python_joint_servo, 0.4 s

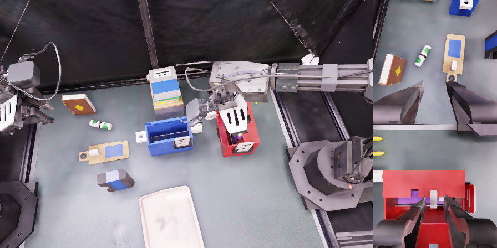R joints -24 4 16 -9 90 -21, 151 -228 149, -2 -36 -93, -100 3 2, 22. L joints 58 -26 36 -19 62 52, 213 269 200, 7 -42 -91, -99 -16 0, 27. Camera -122 -38 732, 43 -6 -90, -14 -99 0
right.servo_j([-0.421, 0.068, 0.276, -0.152, 1.579, -0.369])
right.gripper.move(0.022)
left.servo_j([1.018, -0.455, 0.626, -0.329, 1.076, 0.916])
left.gripper.move(0.027)

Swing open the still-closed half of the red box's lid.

right.servo_j([-0.426, 0.071, 0.289, -0.150, 1.574, -0.360])
